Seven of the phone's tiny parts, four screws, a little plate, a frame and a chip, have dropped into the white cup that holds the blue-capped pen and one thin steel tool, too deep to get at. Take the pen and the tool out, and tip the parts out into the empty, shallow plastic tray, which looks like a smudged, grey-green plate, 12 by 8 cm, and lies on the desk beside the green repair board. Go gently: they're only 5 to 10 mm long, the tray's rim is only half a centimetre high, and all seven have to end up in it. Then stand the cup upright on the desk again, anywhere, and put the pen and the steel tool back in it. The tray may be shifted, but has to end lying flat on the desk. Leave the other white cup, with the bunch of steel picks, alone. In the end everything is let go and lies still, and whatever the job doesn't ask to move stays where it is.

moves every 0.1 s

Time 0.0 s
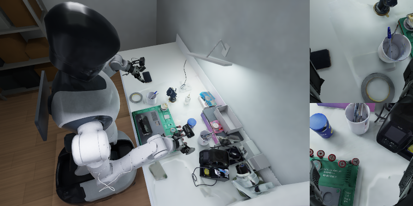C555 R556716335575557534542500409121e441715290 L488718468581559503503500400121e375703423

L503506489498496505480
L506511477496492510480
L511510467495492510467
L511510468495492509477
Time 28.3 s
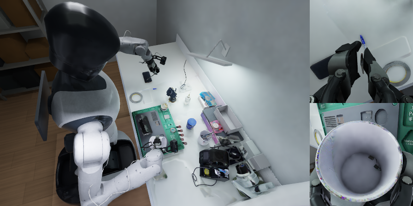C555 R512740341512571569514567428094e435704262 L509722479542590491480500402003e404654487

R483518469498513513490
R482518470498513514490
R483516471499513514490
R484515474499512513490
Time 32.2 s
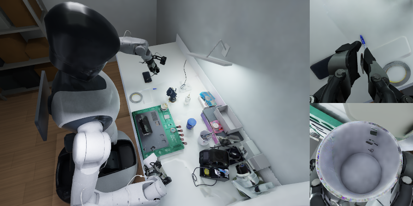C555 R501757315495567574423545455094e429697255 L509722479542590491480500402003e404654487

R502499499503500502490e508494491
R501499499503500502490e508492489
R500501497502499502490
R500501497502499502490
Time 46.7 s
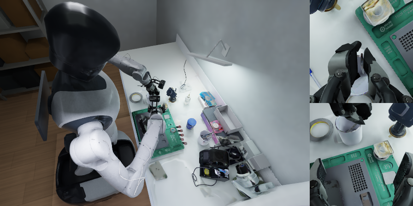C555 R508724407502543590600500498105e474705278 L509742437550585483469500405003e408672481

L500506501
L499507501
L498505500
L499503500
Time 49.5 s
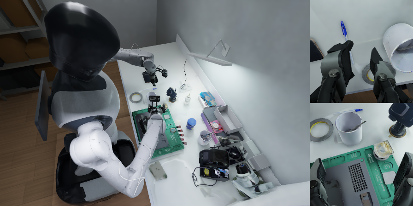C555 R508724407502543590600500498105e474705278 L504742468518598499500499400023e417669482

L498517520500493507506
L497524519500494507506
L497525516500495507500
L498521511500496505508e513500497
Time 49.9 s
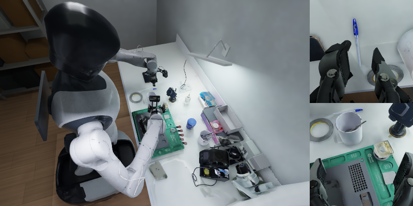C555 R508724407502543590600500498105e474705278 L503752476508600500509499400030e422672480

L499518506500497504507e511498498
L498515506500497503505
L500512504500498502500
L499510503500498502500
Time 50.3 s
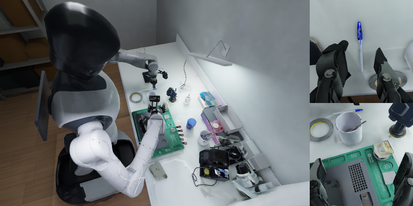C555 R508724407502543590600500498105e474705278 L502757478504600500512500401036e425672479

L500508501
L500506502500499501500
L500506502e506495501
L500506502500499501500e506494501
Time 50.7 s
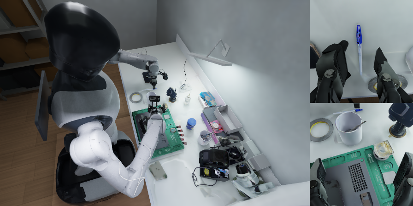C555 R508724407502543590600500498105e474705278 L502760478502600500513500401036e427673478

L499505504
L499504503500499501500
L500502500
hold
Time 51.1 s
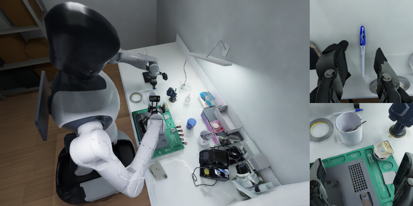C555 R508724407502543590600500498105e474705278 L502762480501600500514500401036e428672478

hold
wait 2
L500502500
L500505500
L500507499
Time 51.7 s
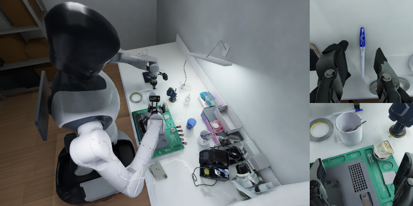C555 R508724407502543590600500498105e474705278 L502763479501600500514500401036e428673478

L499505499
L499504500500499501495
L500505501500499500495
L500506500
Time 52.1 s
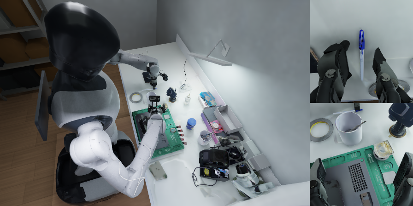C555 R508724407502543590600500498105e474705278 L502765479501600500515500401032e429673477

L500505500e503496501
L500505500e504496501
L500504502
L500505502501498500500
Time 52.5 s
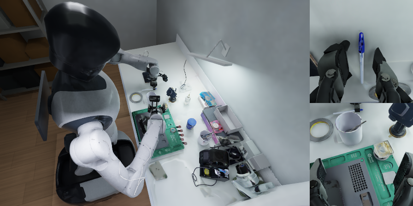C555 R508724407502543590600500498105e474705278 L503767479501600500515500401032e430673477

L500504500
L499504500
L499505501
L499507500
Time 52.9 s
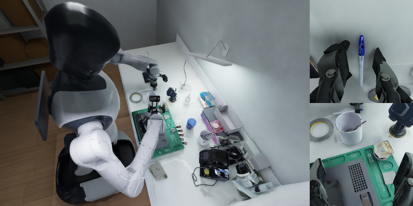C555 R508724407502543590600500498105e474705278 L503768479501600500516500401032e430673477

L499507500
L499506500
L499505501
L500506500
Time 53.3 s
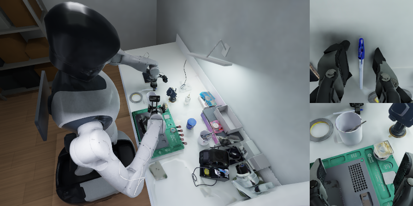C555 R508724407502543590600500498105e474705278 L503770479501600500516500401031e430674476

L500500500
L500500500
hold
hold
L499501500500500500469
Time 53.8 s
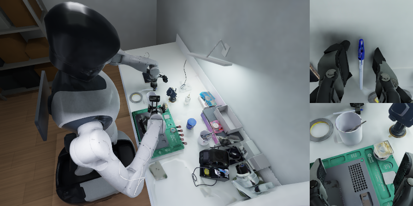C555 R508724407502543590600500498105e474705278 L503770479501600500516500401025e431674476

L499501500500500500469
L500500500500500500482
hold
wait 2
L500495500
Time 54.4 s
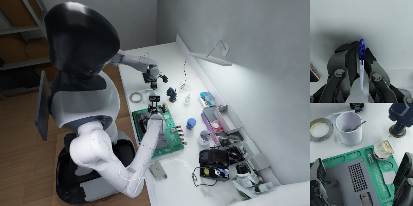C555 R508724407502543590600500498105e474705278 L503770479501600500516500401005e431674476

L500490500
L501479501
L501471501
L503462502
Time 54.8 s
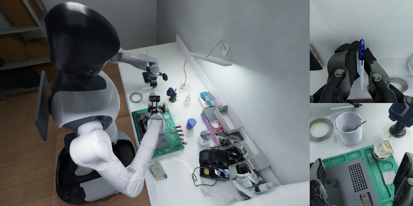C555 R508724407502543590600500498105e474705278 L502761479500600500516500401005e429671478

L502457501
L503472501
L503489501
hold
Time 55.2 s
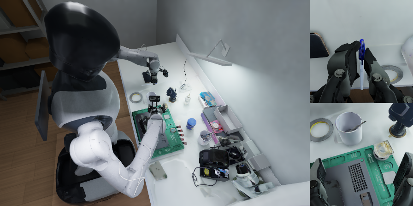C555 R508724407502543590600500498105e474705278 L503753479501600500516500401005e426667481

hold
L502488497500502493496
L504476493500505487496
L503471493500507484496
L503471492501507484496
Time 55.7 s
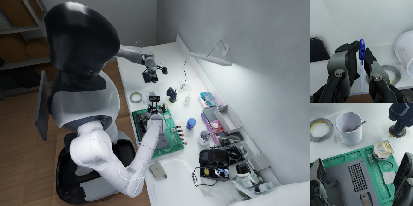C555 R508724407502543590600500498105e474705278 L505744476520598500509498400005e417662484

L501472492501507485496
L502472491500507484496
L502473489500507484496
L502475486500507485496
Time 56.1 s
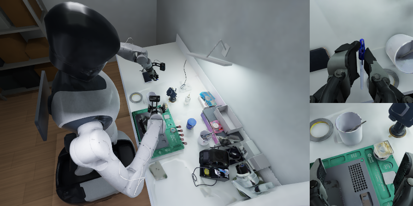C555 R508724407502543590600500498105e474705278 L507732472542591497498498400005e406655487

L503478481500507485496
L504480479499506485496
L504483473499506485496
L504484471499507484496
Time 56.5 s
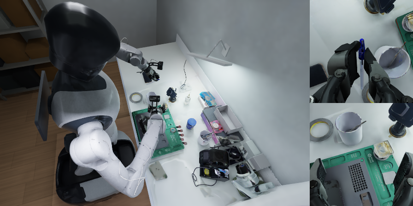C555 R508724407502543590600500498105e474705278 L510725464559580493490498401005e399649488

L504488469498506486496
L502493472498505489496
L502495475498504491496
L501497481499503493496
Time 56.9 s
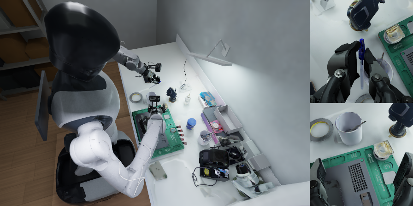C555 R508724407502543590600500498105e474705278 L512720452573567485482498402005e397648487

L501498484499502494496
L501499486499502495496
L501499488499502497496
L501499491500501497496
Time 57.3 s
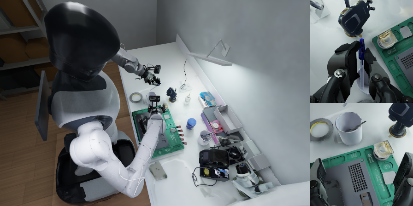C555 R508724407502543590600500498105e474705278 L513719447577561483479499402005e397649487

L502499493500501497496
L500500492
L501499493499501498496
L501499493499501497496
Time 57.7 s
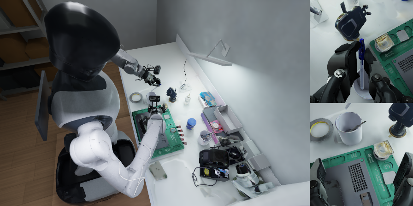C555 R508724407502543590600500498105e474705278 L514718445579559482478499402005e397650487

L500500494
L500500496
hold
hold
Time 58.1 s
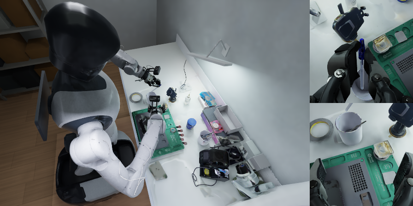C555 R508724407502543590600500498105e474705278 L514718443579558481478499403005e398650487

hold
L497515501
L495530501
L493534501
L493532501
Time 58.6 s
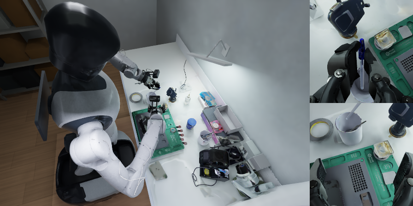C555 R508724407502543590600500498105e474705278 L513727444580558482478499402005e398654487

L493530502
L492528501
L493522501
L495518501
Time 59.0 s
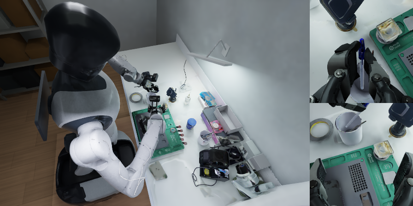C555 R508724407502543590600500498105e474705278 L510737444580558482478499402005e399658486

L496515501
L497512500
L497509500
L498507500
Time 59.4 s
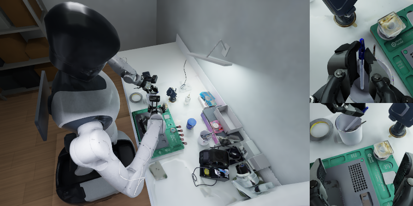C555 R508724407502543590600500498105e474705278 L509742445580558482478499402005e399660485

L498506500
L498506500
L498507500
L498507500
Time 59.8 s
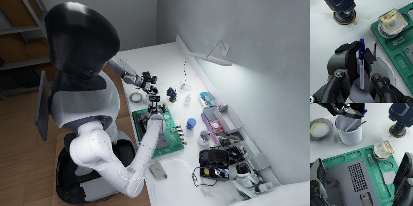C555 R508724407502543590600500498105e474705278 L509743445580558482478499402005e400661485

L499505499
L499503499
hold
hold
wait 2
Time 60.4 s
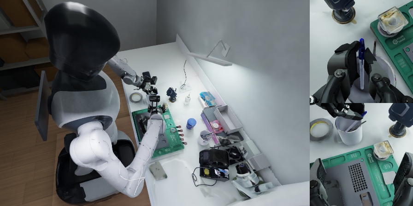C555 R508724407502543590600500498105e474705278 L508745444579558481478499402005e400661485

L500501500500501500524
L500500500500501500524
L500500501500500500518
hold
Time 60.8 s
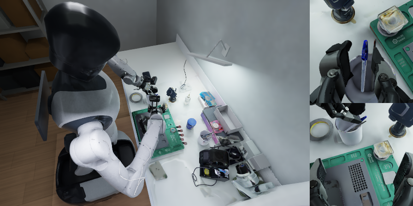C555 R508724407502543590600500498105e474705278 L508745444579558481477499403027e400661485

hold
hold
hold
L496494501
L492488502
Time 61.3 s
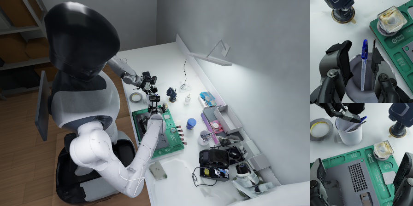C555 R508724407502543590600500498105e474705278 L507744445579558481477499403027e399659485

L485476504
L481466506501500502500
L482460506502500505518
L485458504503500507518
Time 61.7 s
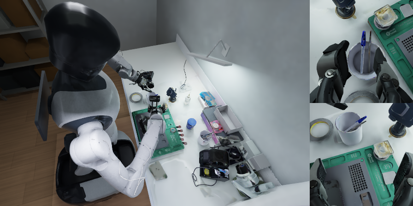C555 R508724407502543590600500498105e474705278 L499731446575563481478498403038e393645487

L488455504503500508526
L489455504503500508517
L495471503502501504510
L501488501
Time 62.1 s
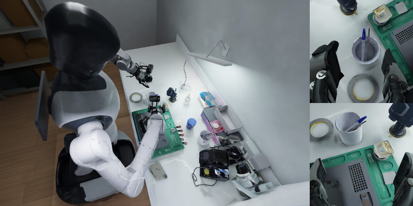C555 R508724407502543590600500498105e474705278 L496718447569570483477499403059e389633486

hold
hold
hold
hold
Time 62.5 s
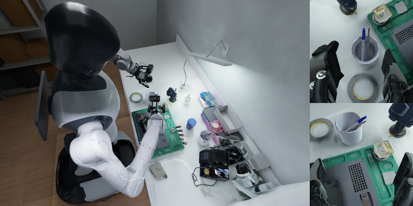C555 R508724407502543590600500498105e474705278 L496718447569570483477499403059e389633486

hold
hold
hold
hold
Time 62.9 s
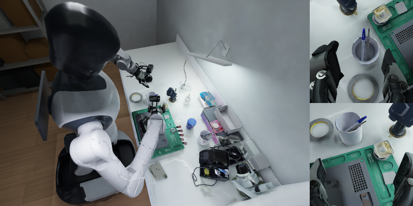C555 R508724407502543590600500498105e474705278 L496718447569570483477499403059e389633486

hold
hold
hold
hold
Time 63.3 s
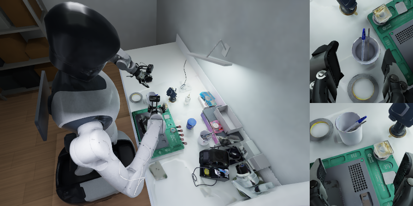C555 R508724407502543590600500498105e474705278 L496718447569570483477499403059e389633486

done
